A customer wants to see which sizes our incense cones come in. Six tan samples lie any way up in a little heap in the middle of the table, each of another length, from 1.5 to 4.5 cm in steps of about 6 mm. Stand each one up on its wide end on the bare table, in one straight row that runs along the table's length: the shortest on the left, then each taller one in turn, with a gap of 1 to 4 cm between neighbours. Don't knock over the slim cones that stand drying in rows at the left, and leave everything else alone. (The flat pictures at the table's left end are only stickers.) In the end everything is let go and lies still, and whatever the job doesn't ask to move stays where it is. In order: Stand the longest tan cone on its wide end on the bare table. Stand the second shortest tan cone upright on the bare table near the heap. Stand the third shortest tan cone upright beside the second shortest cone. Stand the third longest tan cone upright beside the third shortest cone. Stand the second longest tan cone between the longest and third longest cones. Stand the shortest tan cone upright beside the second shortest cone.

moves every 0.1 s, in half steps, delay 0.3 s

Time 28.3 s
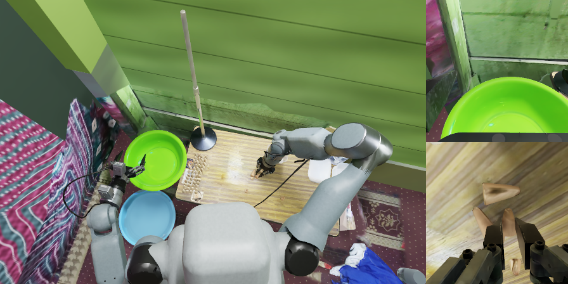C568 R552801326477594477571500430014e600651310 L412744344516529594599498483101e415753188

R500492498e490488499
R502500496
hold
hold
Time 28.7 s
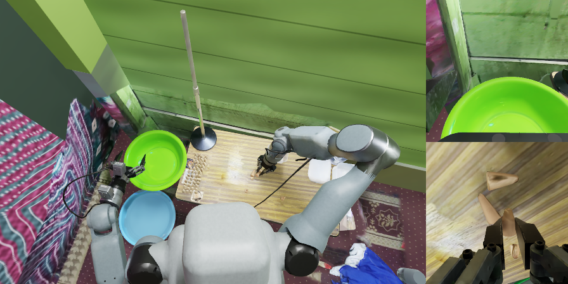C568 R552795327477594477571501430014e601647306 L412744344516529594599498483101e415753188

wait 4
R500498496498528498495
R497496492498554496495
R501496486498572498495
R498496482496584498506
R498496478492588503500
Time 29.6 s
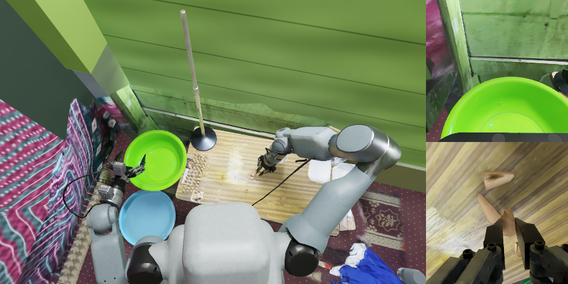C568 R551795326474594479560499420014e602646305 L412744344516529594599498483101e415753188

R496494478493586507500
R498496480489586509500
R494496478487586513500
R494496480487586517500
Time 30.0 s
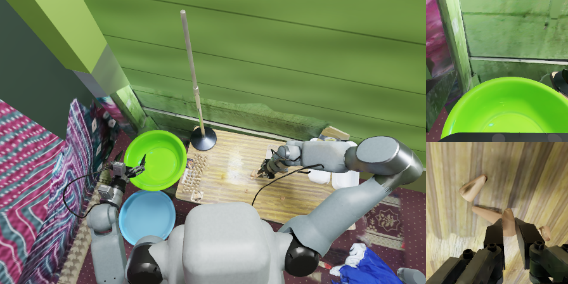C568 R550794324466594496502496400014e613647295 L412744344516529594599498483101e415753188

R494496478486584519500
R494498480482582524500
R494498482482582528500
R495498484483582532500
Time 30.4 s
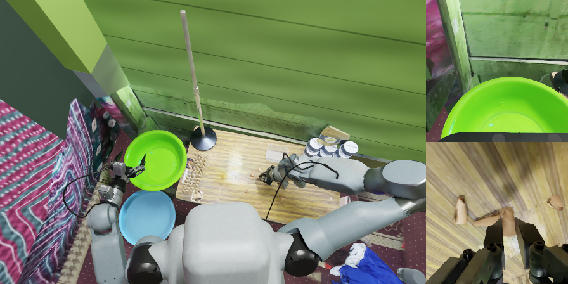C568 R550793322459590512442484420014e628655280 L412744344516529594599498483101e415753188

R494498480481580534500
R496500480479578536500
R498502480477574540500
R496502480476572544500
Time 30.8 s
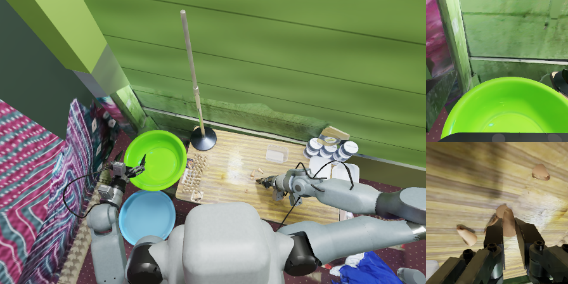C568 R549792320453583529413461471014e637664264 L412744344516529594599498483101e415753188

R498504482476572546500
R496504480476568550500
R498506478474566552500
R500508482472564555500
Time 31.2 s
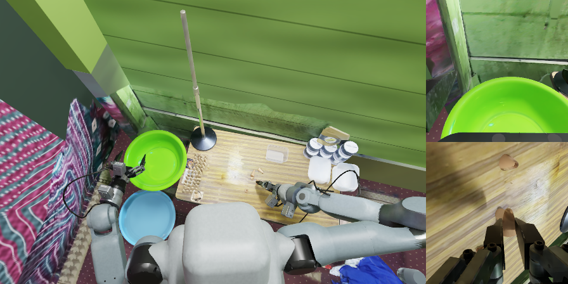C568 R548792318448574544429435527014e639666259 L412744344516529594599498483101e415753188

R503510484473562557500
R502510482473558560500
R500510480473556562500
R502512482471554565500
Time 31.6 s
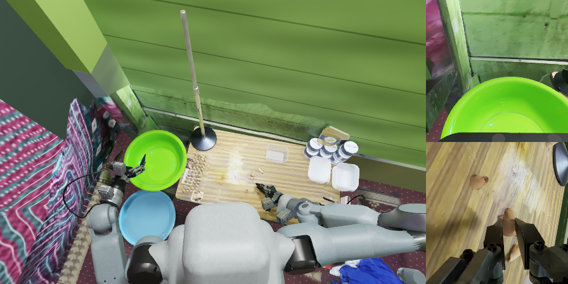C568 R548791315446561557482425564014e641672256 L412744344516529594599498483101e415753188

R500512482472550567500
R505514484474546568500
R502514482474544572500
R505522484477536562500
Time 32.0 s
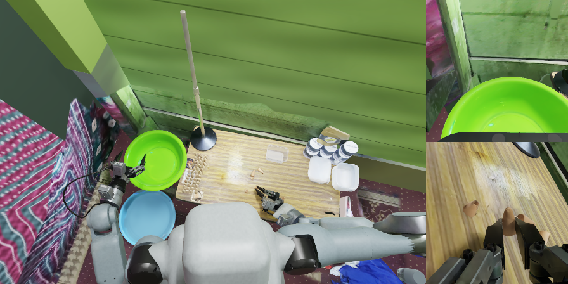C568 R547792313445547569544446572014e643684253 L412744344516529594599498483101e415753188

R505528486482526550500
R505532492488516529500
R506536496495508510500
R504524500
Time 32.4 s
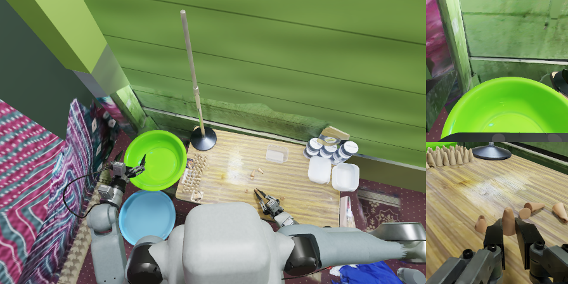C568 R547794310446533578580490560014e643698248 L412744344516529594599498483101e415753188

R504514500
R502510500
R502510500
R502508500
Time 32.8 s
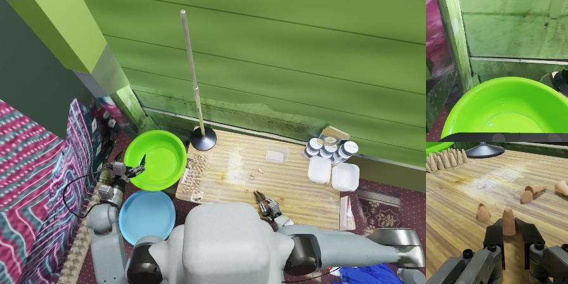C568 R548800309448531579583499555014e643705244 L412744344516529594599498483101e415753188

R504506500
R504506500500500500514
R504506500500500500513
R502504500500500500510
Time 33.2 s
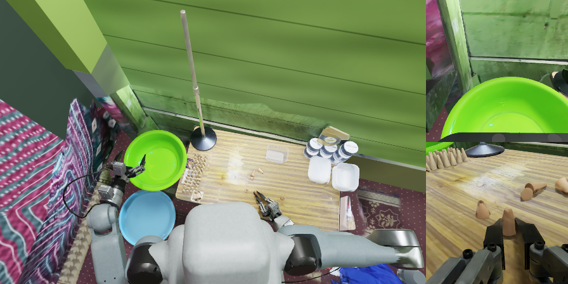C568 R548800309448531579583500555014e642706244 L412744344516529594599498483101e415753188

hold
hold
hold
hold
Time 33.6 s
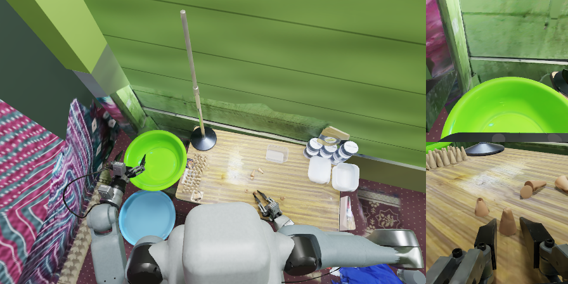C568 R548801308447531579583500555026e642706244 L412744344516529594599498483101e415753188

hold
R505492494
R509484487
R513472485
R515462485498498498500
R517460511492494495500
R517460537487492491500
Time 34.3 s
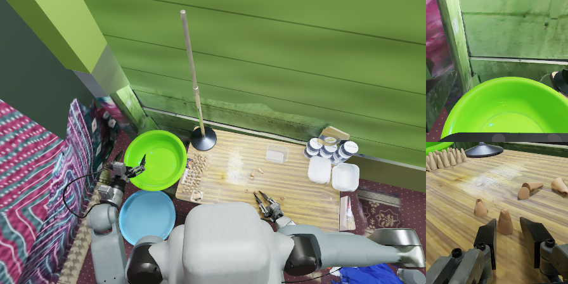C568 R550799307448531579583499555027e643703245 L412744344516529594599498483101e415753188

R518468573485488487500
R518482593483486485500
R519492601485484485500
R518504593485484485500
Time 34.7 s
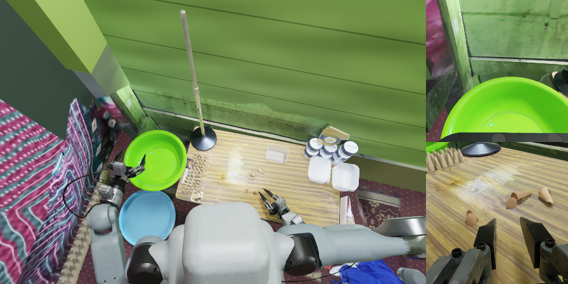C568 R554794311447540574581500558027e643688252 L412744344516529594599498483101e415753188

R518506573491490489500
R515502553497494492500
R506504524
R503500510
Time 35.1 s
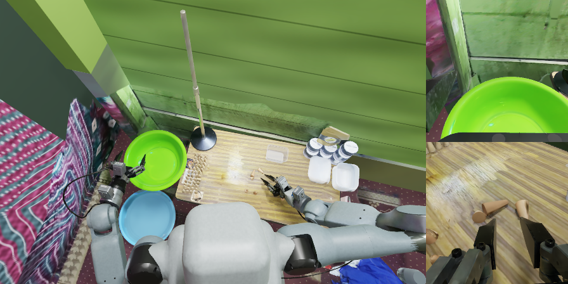C568 R558795328444555562575501566027e642676256 L412744344516529594599498483101e415753188

hold
hold
hold
R495514506
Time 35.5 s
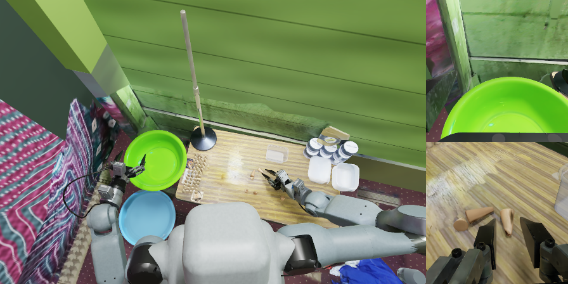C568 R559795333444557560574500568027e642678255 L412744344516529594599498483101e415753188

R489528513
R487530517
R488528519
R489518515
R493508513
R497502508502500500486
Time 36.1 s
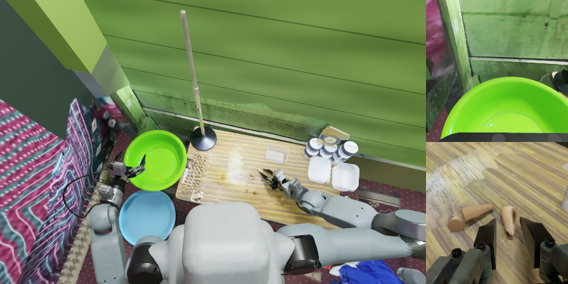C568 R557800335444558560573500568027e643686252 L412744344516529594599498483101e415753188

R498500504502500500486
R500498502500500500491
hold
R502486502
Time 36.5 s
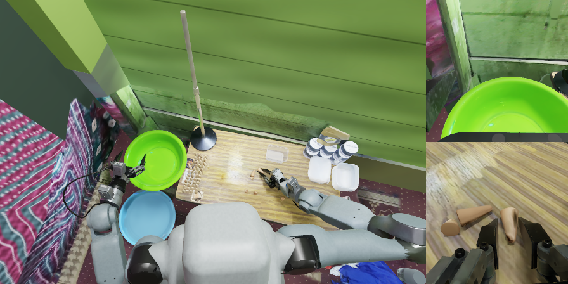C568 R556802336444557560573500568019e644692250 L412744344516529594599498483101e415753188

R502474502
R496462500
R494456499
R496472498
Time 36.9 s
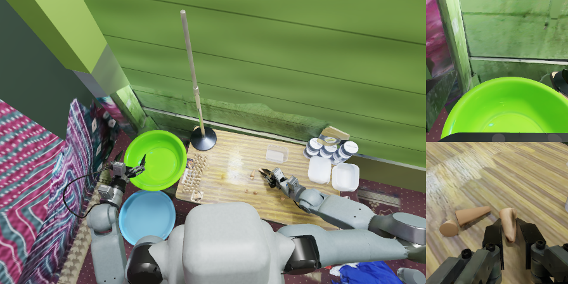C568 R556801337445558560574500568015e643690251 L412744344516529594599498483101e415753188

R496490498
R498498498
hold
hold
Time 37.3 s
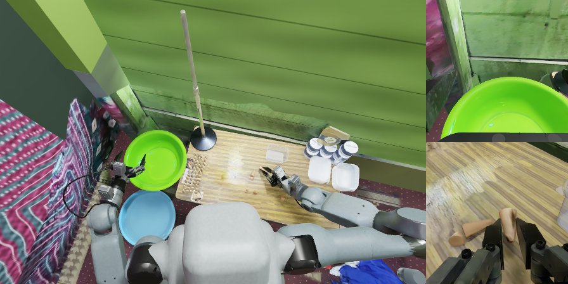C568 R556795337445557560573499568015e643682254 L412744344516529594599498483101e415753188

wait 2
R499498492511482485495
R499494486521462468495
R502494482528448455495
R502492480534438449506
R502492478534436451500
R500492478534434455500
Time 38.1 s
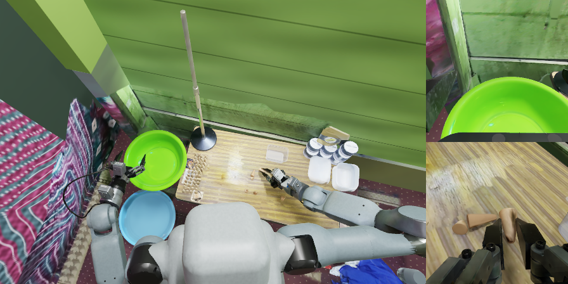C568 R556794334443560556557481580015e642678255 L412744344516529594599498483101e415753188

R502494478536430457500
R504496478537430459500
R502496478535430463500
R500496478535428465500
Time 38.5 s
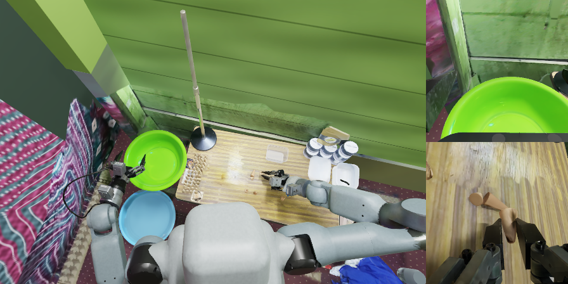C568 R555792329441568544502447585015e640669259 L412744344516529594599498483101e415753188

R502498480538426469500
R500498480538424471500
R504500482536424473500
R505498484536422477500e495492506
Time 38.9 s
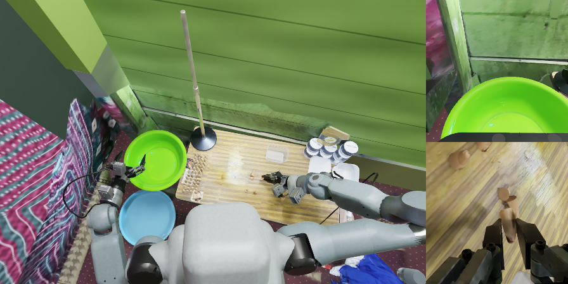C568 R555792324440574531446434552015e637662262 L412744344516529594599498483101e415753188

R505500484537422481500e498498504
R503500484537422483500
R504502482537422487500
R503500484535420489500
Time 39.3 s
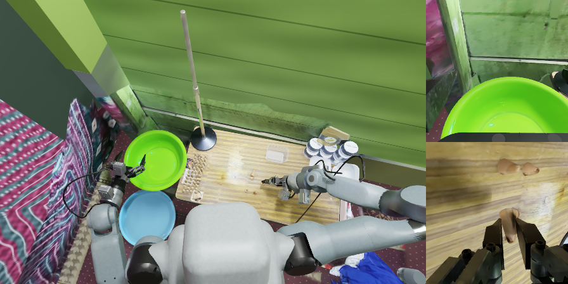C568 R555792318441579516419441493015e635659265 L412744344516529594599498483101e415753188

R505504484533420491500
R503502484536418495500
R502506482534418499500
R502506480532418501500
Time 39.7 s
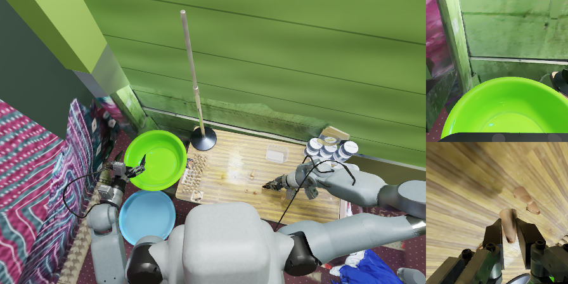C568 R556792312443582502438459433015e633657269 L412744344516529594599498483101e415753188

R504508482531418505500
R502508480531418507500
R503516486525432508500
R501520488519446506500e487510535
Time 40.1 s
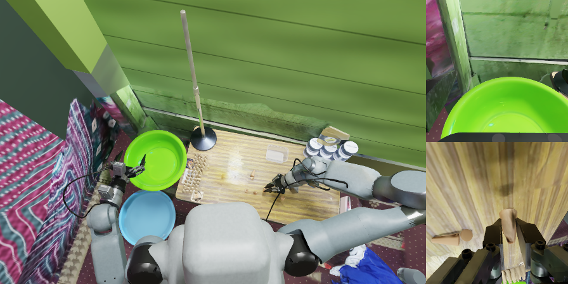C568 R556793306446583488492481402015e631656275 L412744344516529594599498483101e415753188

R502526496510470503500
R500526500504488502500
R500520502
R500512504
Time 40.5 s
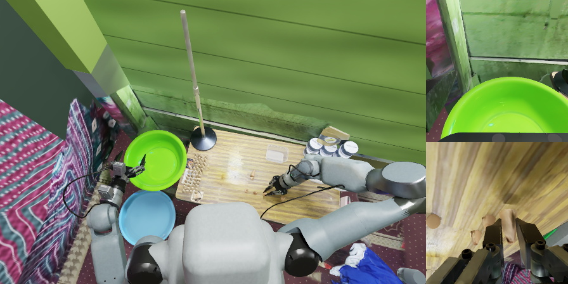C568 R557797302450584478537497407015e628658282 L412744344516529594599498483101e415753188

R501510506
R502510506
R502506506
R502504506e493496511
